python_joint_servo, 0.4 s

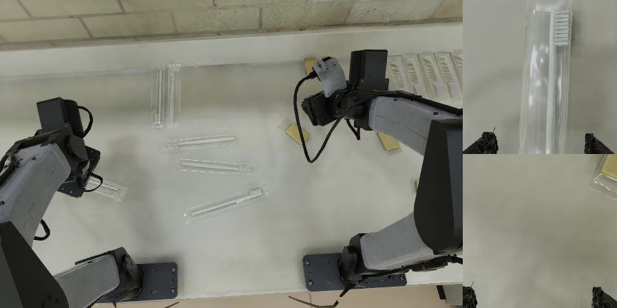R joints -3 93 45 -7 -17 -23, 382 -205 60, 57 24 -79, 42 -91 2, 62. L joints 14 76 38 -37 -22 -54, 225 353 60, 14 42 -90, 94 -33 -1, 47. Camera -12 7 702, 39 0 -92, -5 -100 -2
right.servo_j([-0.060, 1.629, 0.791, -0.118, -0.292, -0.409])
right.gripper.move(0.062)
left.servo_j([0.250, 1.334, 0.667, -0.640, -0.389, -0.937])
left.gripper.move(0.047)

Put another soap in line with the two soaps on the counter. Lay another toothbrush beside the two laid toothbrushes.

right.servo_j([-0.088, 1.450, 0.646, -0.236, -0.429, -0.610])
left.servo_j([0.262, 1.410, 0.599, -0.501, -0.358, -0.913])
left.gripper.move(0.048)
